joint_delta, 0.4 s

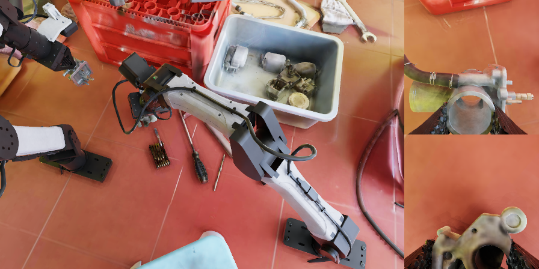R joints 69 151 138 -51 -3 32, 207 224 41, 11 42 -90, 62 -74 -27, 56. L joints 30 65 59 -68 14 40, 214 424 174, 35 -9 -93, -22 -98 1, 33. Camera -113 -59 728, 39 12 -91, 31 -95 1

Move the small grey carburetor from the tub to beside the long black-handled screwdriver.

R501510521536521502460 L500500500500500500467
